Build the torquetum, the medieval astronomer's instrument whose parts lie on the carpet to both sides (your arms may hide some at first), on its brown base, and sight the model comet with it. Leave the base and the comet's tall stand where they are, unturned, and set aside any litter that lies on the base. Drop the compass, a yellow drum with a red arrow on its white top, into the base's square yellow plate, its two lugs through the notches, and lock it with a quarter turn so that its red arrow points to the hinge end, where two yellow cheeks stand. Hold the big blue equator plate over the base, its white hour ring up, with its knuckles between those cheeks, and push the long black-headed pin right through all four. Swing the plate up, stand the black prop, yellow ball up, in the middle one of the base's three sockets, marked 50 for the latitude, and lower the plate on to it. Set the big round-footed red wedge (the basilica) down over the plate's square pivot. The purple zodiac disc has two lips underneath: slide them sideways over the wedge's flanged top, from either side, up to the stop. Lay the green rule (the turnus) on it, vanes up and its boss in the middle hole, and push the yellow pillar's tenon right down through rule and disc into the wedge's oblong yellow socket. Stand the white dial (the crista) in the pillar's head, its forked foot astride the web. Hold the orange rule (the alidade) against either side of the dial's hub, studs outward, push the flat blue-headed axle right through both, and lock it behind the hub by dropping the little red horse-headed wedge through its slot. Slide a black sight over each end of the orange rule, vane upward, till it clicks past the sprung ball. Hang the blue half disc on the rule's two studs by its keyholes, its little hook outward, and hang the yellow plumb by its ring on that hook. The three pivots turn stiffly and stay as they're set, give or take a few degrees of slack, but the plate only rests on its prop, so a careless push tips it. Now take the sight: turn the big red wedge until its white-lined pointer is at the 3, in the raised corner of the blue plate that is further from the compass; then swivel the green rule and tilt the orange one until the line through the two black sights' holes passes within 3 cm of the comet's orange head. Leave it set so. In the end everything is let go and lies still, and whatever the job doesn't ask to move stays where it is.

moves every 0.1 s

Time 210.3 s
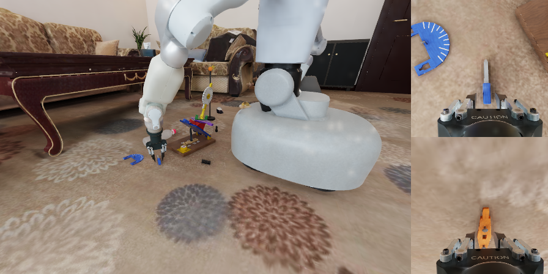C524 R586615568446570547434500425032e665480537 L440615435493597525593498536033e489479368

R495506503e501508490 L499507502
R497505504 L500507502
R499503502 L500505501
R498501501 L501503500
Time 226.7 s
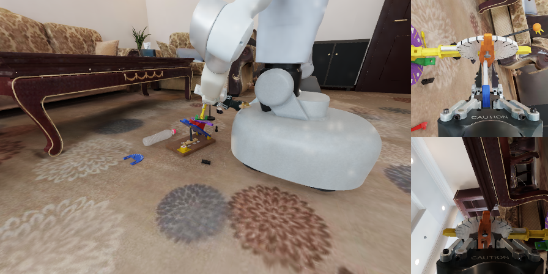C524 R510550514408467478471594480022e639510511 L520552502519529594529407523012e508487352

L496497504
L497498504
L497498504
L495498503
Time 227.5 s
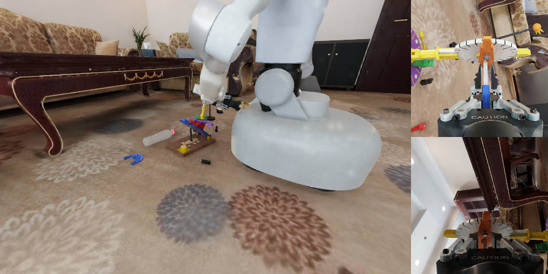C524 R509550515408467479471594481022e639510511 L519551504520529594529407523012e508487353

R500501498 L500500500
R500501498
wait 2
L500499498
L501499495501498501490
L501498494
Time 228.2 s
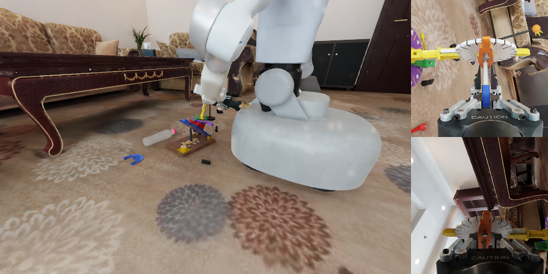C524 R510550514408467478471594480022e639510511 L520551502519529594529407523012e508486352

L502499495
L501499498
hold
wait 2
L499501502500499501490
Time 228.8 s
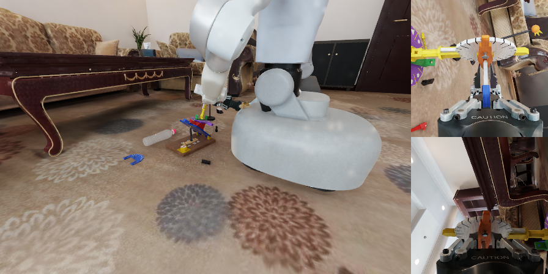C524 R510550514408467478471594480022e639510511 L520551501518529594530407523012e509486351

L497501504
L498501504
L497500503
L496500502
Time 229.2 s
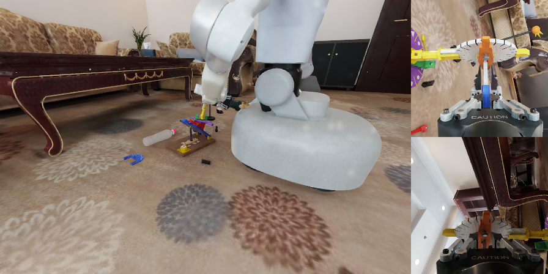C524 R510550515408467478471594480022e639510511 L519551502517529594530407523012e509487351

L495499503
L495499503
L495499503
L495500503
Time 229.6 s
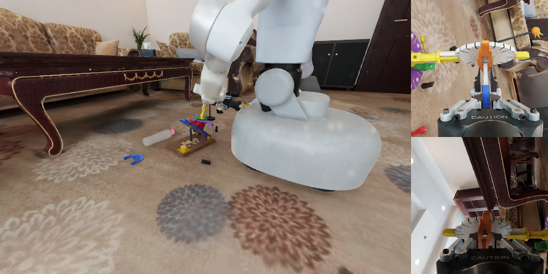C524 R510550515408467478471594480022e639510511 L518551503518529594530407523012e508487352

L495499503
L494499503
L494499504
L493499504
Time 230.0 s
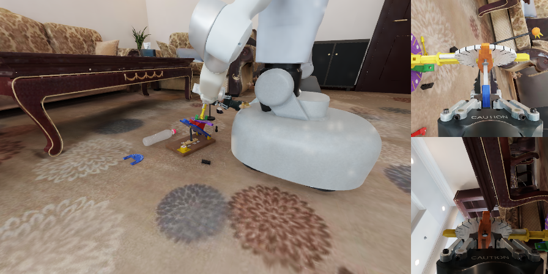C524 R509550515408467478471594480022e639510511 L517551504518529594530407523012e508487353

L493499503
L492499503
L492499504
L500500500500500500490
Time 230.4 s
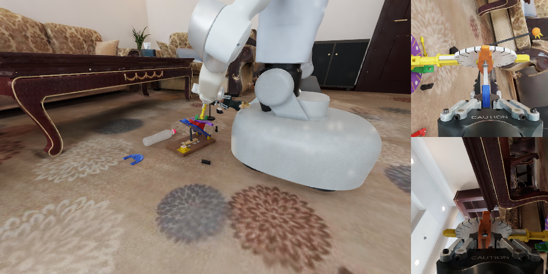C524 R509550515408467479471594481022e639510511 L517551504518529594530407523012e508487353

L500500500
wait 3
L498500501
L496500502
L495500503
L494499504
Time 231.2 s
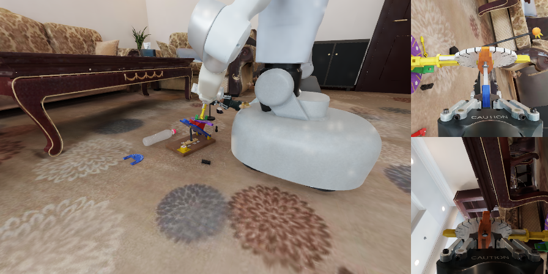C524 R509550515408467479471594480022e639510511 L517551504519529594530407523012e507487353

L493499504
L500500500
L500500500
hold
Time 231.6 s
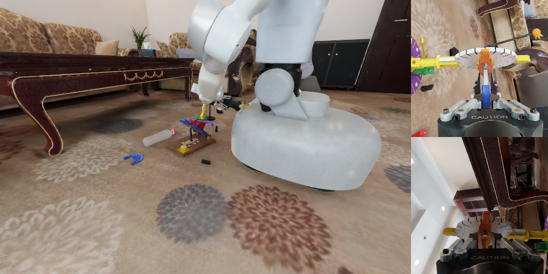C524 R510550515408467478471594480022e639510511 L516551505518529594530407523012e507487353

hold
hold
L498499502498501498490
L497499503497502497490
L495499503
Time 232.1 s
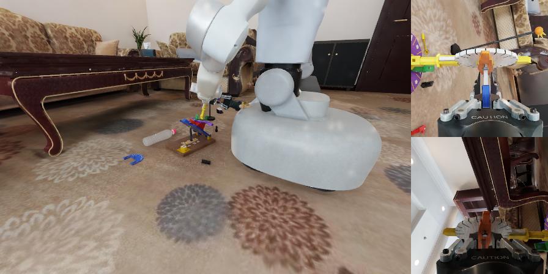C524 R510551515408467479471594480022e639510511 L516550505521531593528407524012e506487354

L494499503
L493499504
L500500500500500500490
hold
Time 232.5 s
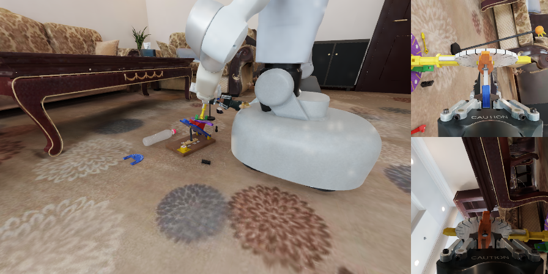C524 R510550515408467479471594480022e639510511 L516550505522531593527407524012e506487354

R500499498
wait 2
R500499499500500500514
R500499499500500500514
R500499500500500500511
R500501504
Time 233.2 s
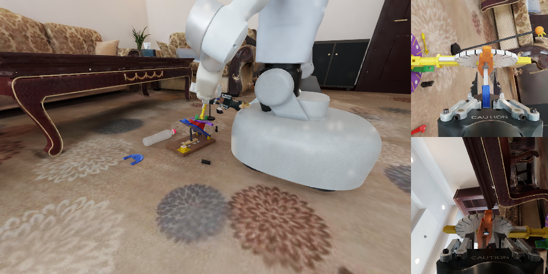C524 R510550514408467478471594480034e639510511 L516550505521531593528407524012e506487354

R500501504
R500501503
R500501503
hold
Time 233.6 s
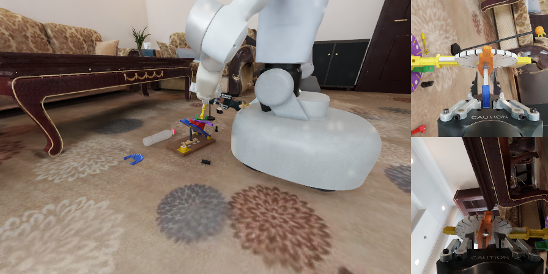C524 R510550514408467478471594480034e639510511 L516550505521531593528407524012e506487354

hold
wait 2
L498500501
L496500502
L493500503
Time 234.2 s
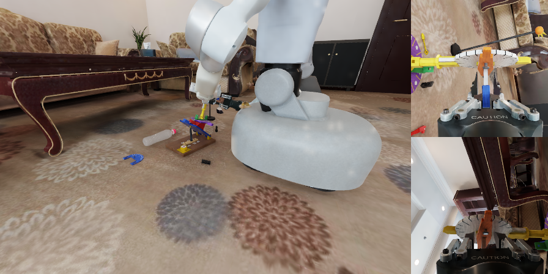C524 R510550515408467478471594480034e639510511 L516550506521531593528407524012e506487355

L492499504
L493499503
L493500503
L493500503
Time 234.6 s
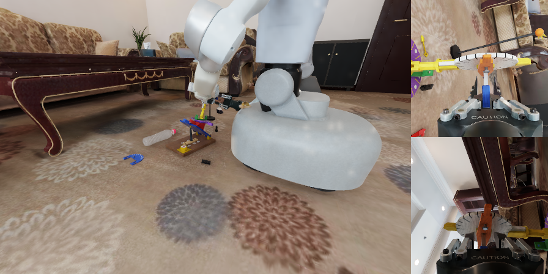C524 R510550515408467478471594480034e639510511 L514550507522531593528407524012e505487356

L493499503
L493499503
L491499503
L491499503
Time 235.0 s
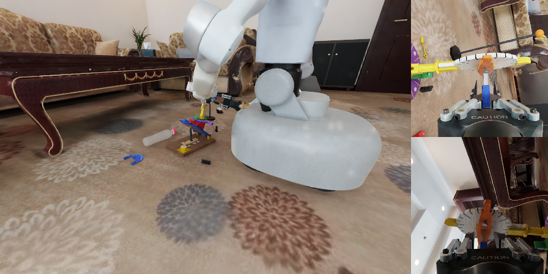C524 R510550515408467478471594480034e639510511 L512550508522531593527407524012e505488357

L500500500
L500500500500500500490
hold
hold
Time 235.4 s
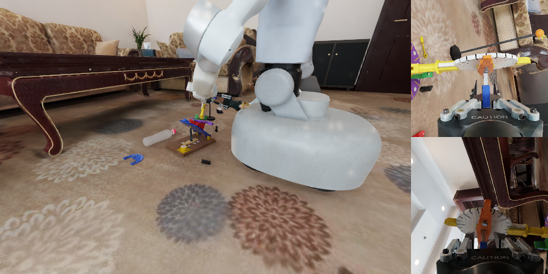C524 R510550515408467478471594480034e639510511 L513550508522531593527407524012e505488357

hold
hold
L498499500499499499490
L498499500499498499490
L498499499498497499490
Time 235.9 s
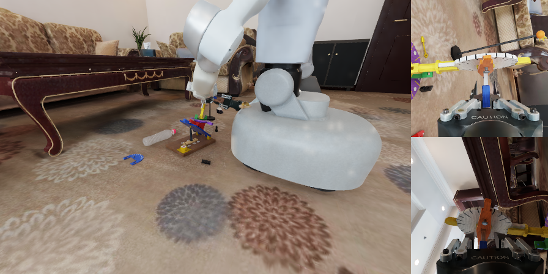C524 R510550515408467478471594480034e639510511 L512550508521531593526407526012e505488357

L498498499498497498490
L496498500
L500500500500500500490
hold
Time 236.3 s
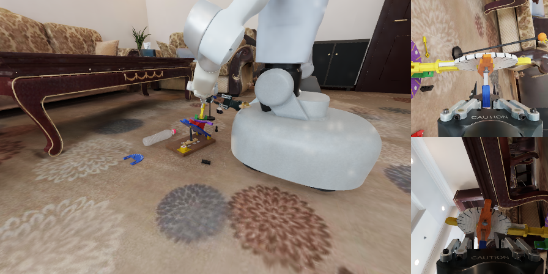C524 R510550515408467478471594480034e639510511 L512549508521532592525407527012e505488356

hold
hold
hold
L500499500499499498490
L500498500498499497490
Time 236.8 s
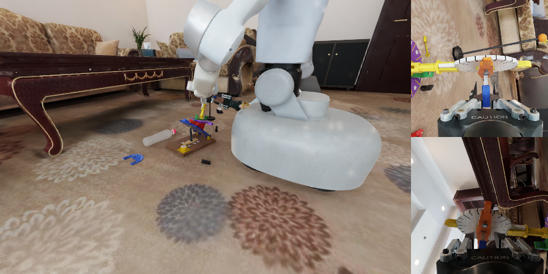C524 R510550515408467478471594480034e639510511 L512549508520532592523407528012e505488356

L500498500498499497490
L500498500498499496490
L499498501499500497490
L497499501
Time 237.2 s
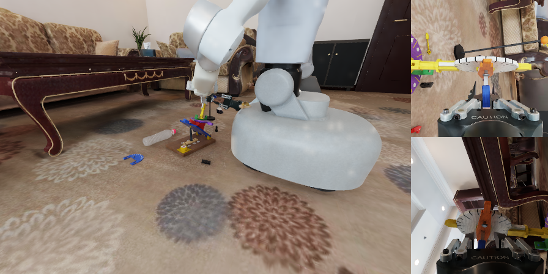C524 R510550515408467478471594480034e639510511 L512549509521533592519406530012e505488357

L494499503
L493499504
L494500503
L495500503
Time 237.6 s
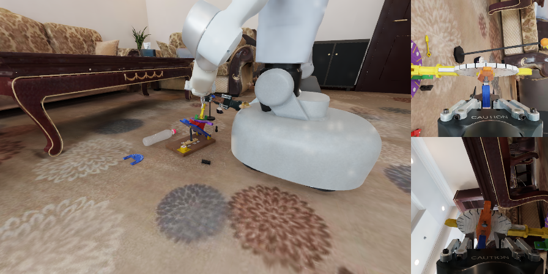C524 R510550515408467478471594480034e639510511 L510549510521533592519406530012e504488358

L494500503
L495499502
L495499502
L495500503
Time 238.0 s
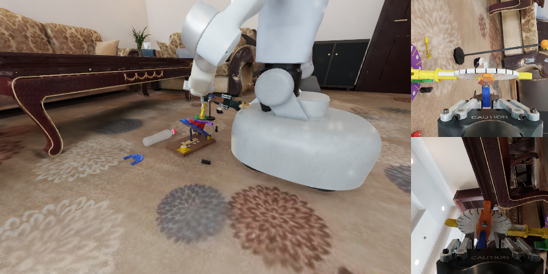C524 R510550515408467478471594480034e639510511 L508549511521533592519406530012e503488359

L494500504
L495500503
L496500501
L500500500
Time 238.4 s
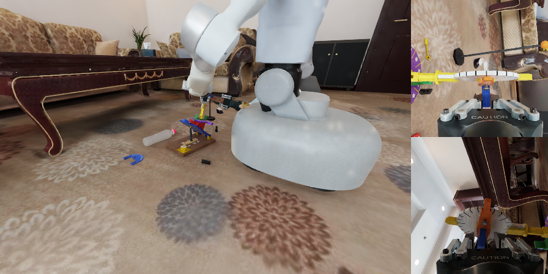C524 R510550515408467478471594480034e639510511 L507549512521533592519406529012e503488360

hold
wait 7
R511504502
R523508505
R537515508506500497500
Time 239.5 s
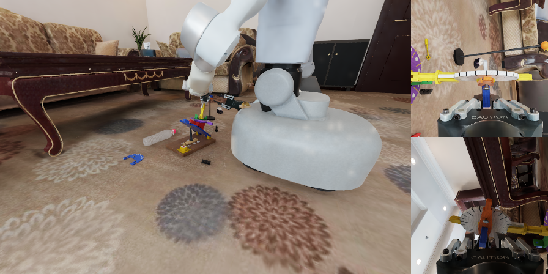C524 R516552516408467478471594482034e642508513 L507549512521533592519406530012e503489360

R544518510512501495500
R541523511525501492500
R535527509536500490500e536473521
R533528511540497490500e531472523
